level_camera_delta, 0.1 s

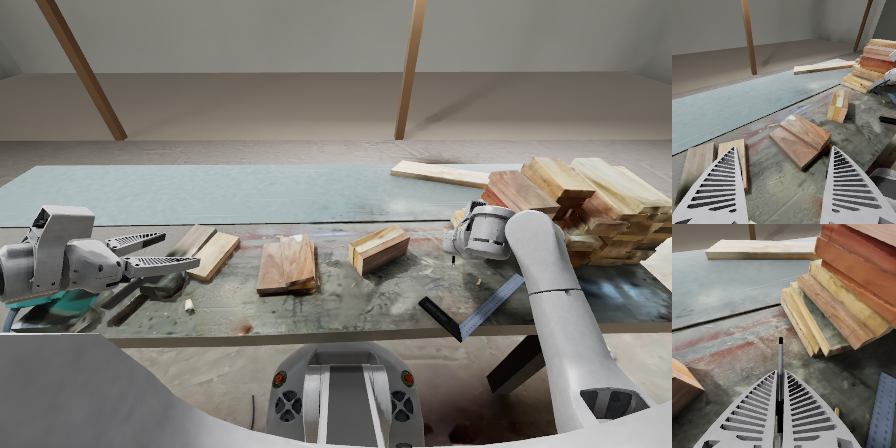R 348 585 546, 23 77 59, 94 -1 -35, 6. L -334 416 387, 49 53 69, 82 0 -57, 116. Base. Camera 668, 0 67 75, 100 0 0

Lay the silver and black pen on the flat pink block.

R498495501500500500494 L500500500500500500501 B500500500
